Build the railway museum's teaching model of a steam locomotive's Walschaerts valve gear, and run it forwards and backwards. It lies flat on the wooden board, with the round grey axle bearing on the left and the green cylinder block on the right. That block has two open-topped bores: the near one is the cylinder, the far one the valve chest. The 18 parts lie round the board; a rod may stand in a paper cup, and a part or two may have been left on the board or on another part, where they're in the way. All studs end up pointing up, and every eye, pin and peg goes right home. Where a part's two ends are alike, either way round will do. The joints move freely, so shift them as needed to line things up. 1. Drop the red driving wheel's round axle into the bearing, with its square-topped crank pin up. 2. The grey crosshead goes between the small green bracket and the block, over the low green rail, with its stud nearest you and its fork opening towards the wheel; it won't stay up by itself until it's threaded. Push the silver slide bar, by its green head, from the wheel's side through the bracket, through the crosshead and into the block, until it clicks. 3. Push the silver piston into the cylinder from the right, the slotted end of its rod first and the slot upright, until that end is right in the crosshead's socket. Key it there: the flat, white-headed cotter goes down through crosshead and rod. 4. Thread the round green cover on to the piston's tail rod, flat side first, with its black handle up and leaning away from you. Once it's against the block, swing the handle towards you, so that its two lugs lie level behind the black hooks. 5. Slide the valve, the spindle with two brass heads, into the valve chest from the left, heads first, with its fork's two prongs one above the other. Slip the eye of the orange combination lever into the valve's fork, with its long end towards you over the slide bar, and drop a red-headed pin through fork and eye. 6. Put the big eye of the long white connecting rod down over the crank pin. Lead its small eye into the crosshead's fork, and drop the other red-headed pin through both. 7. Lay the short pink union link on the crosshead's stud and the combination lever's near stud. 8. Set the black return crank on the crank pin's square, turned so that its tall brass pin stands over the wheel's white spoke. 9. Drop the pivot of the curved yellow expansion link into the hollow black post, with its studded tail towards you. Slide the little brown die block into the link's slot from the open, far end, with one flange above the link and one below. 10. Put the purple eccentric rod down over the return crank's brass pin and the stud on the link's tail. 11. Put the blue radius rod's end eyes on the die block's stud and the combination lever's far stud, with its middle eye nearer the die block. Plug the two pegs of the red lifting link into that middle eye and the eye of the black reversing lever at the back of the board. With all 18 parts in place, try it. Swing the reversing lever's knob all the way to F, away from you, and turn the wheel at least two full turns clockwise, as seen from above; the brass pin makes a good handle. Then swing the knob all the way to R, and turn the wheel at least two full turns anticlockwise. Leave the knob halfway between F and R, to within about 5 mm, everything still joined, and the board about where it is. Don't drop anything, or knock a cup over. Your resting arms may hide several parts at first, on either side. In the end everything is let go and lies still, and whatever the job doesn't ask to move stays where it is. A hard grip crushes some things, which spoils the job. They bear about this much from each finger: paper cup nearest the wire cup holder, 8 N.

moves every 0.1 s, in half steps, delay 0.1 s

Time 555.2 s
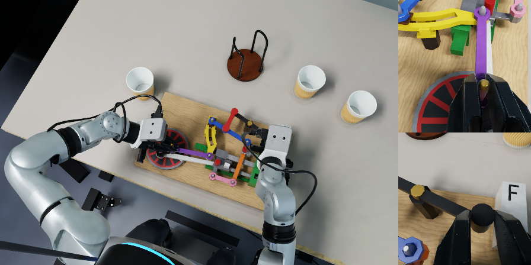C571 R543718321516556581598500481017e538700245 L485720313581557487486498401008e419668291

R507500512499474498490 L501496508
R505502511499476498490 L501496508
R505502511500478500490 L501496508
R505502513500474500490 L501496508
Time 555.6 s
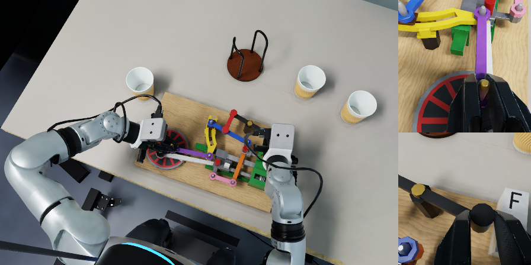C571 R544718322505557582600500494017e542697245 L485720313581557487486498401008e419668291

R506502515500474500490 L501496508
R505502513499476498490 L501496508
R504502514499478498490 L501496508
R501502508500486500490 L501496508
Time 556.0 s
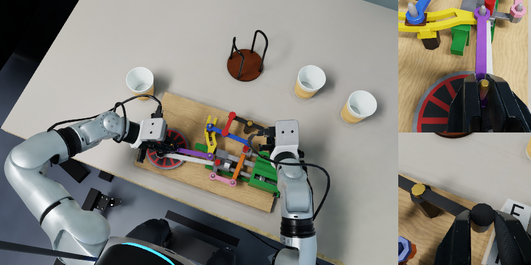C571 R545718324492557582600500510017e545693245 L485720313581557487486498401008e419668291

R502502504 L501496508
R501502502500498500514 L501496508
R501502502500500500512 L501496508
R501500502500500500509 L501496508
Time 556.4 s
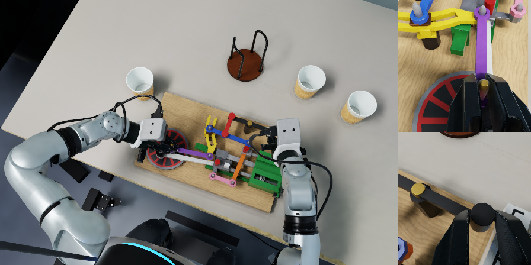C571 R545719325490557581599500513027e546691245 L485720313581557487486498401008e419668291

R502496504 L501496508
R503496503 L501496508
R503496503 L501496508
R501494502 L501496508
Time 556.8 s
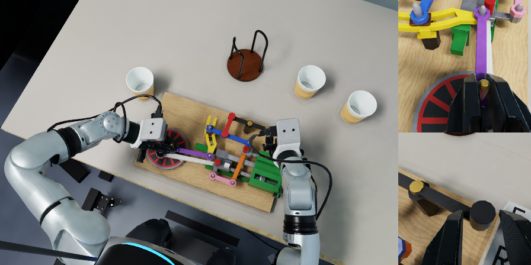C571 R545719325490557581599500513027e546692245 L485720313581557487486498401008e419668291

R501496502 L501496508
L501496508
L501496508
L501496508
L501496508
L501496508
L501496508
R500498500500500500512 L501496508503498501522
R500498500500500500512 L501496508503498501522
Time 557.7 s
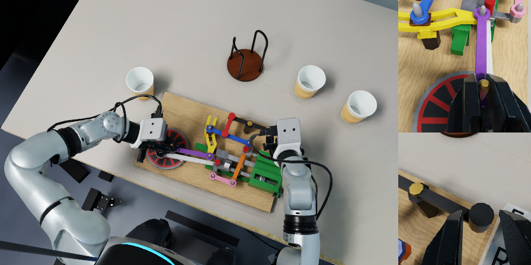C571 R545718325490557582599500512035e546691245 L484721314580559489488497401022e419668291

R500500500500500500506 L508490503503502497513
L509488501504504494500
L509490501502504495500
L506494500
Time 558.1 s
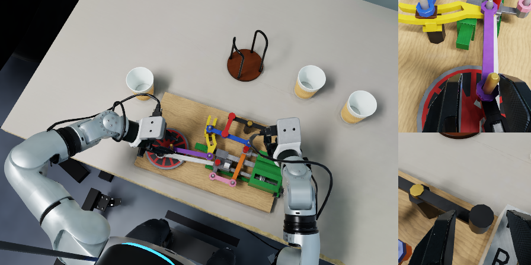C571 R545718325490557582599500513039e546691245 L484720315581558489488498401029e419668291

L504496500
R500492485 L490488498
R502482469 L477480497499502498500
R509470449497498493500 L460466502503500501500
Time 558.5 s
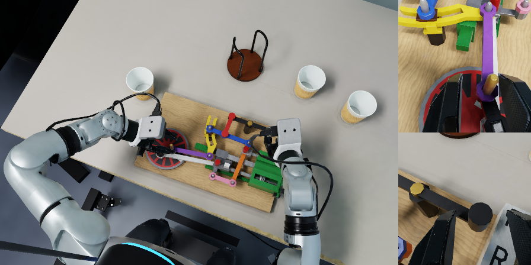C571 R545717323490557582599499513039e547690243 L482719315580559489487499401029e418666289

R516460439494496485500 L450458510505496502500
R530458436487492464500 L452460524519486514500
R539462438482488447500 L464462534531480522500
R549466436478486436500 L466468544540474533500
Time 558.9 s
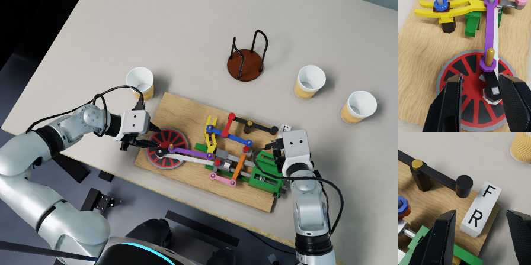C571 R551709312499562578597481517039e553685236 L474711319576565501494509401029e414659285

R551470435475486430500 L462472550545470540500
R557470433475488428500 L458472554548466543500
R557470433473488429500 L456470555548464543500
R559470432473488429500 L454470556548464543500
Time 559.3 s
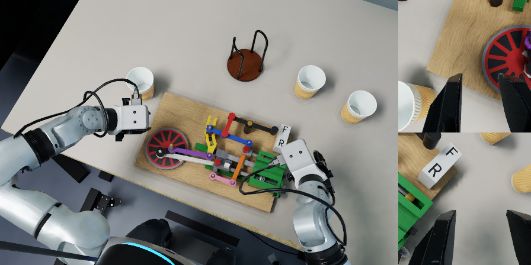C571 R563699299524568569574441532039e557671229 L467704330553575538508541409029e413654282

R559470432473488429500 L450468557551464544500
R540486455483492455500 L447466559552464546500
R518500482492496480500 L447462559552464546500
R507506497 L460474540535476531500
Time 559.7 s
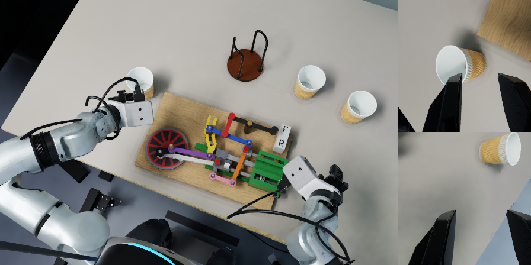C571 R568696293537566565556428542039e558663224 L460699338528571565510565425029e414653284

R512502497 L474486522517486515500
R510500498 L487492510506494504500
R510500498 L494494507
R508502499 L495498504
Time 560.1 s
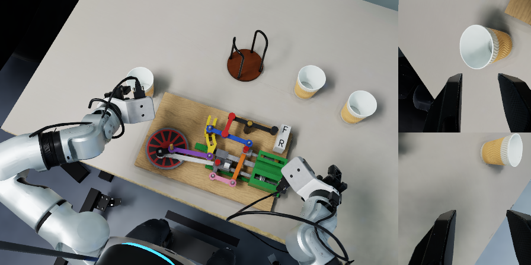C571 R568696293538566565555428542039e558663224 L457698341520568571509570430029e415654286

R506502500 L495498504
R504500498 L497498503
L497498503
hold
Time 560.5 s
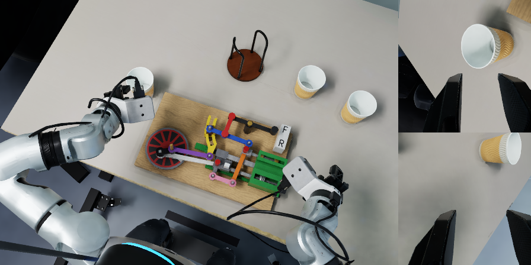C571 R569696293538566564555428542039e558663224 L457697341519567571510571430029e415654286

hold
hold
hold
hold
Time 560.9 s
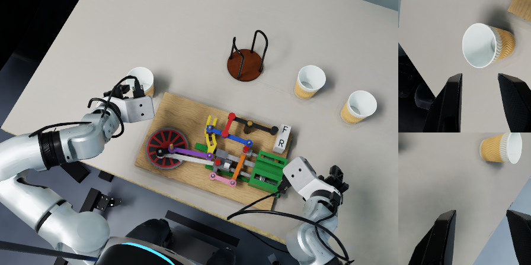C571 R569696293538566564555428542039e558663224 L457697341519567571510571430029e415654286

hold
hold
hold
hold
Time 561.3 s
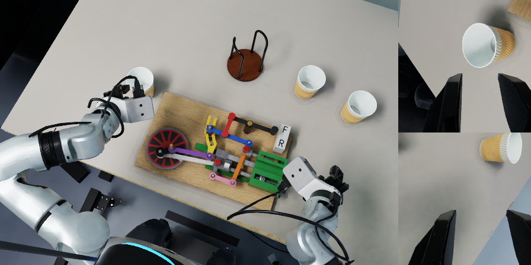C571 R569696293538566564555428542039e558663224 L457697341519567571510571430029e415654286

hold
hold
hold
hold
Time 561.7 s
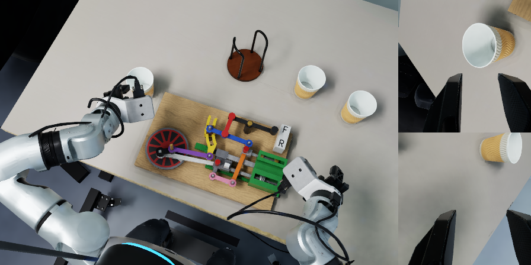C571 R569696293538566564555428542039e558663224 L457697341519567571510571430029e415654286

done
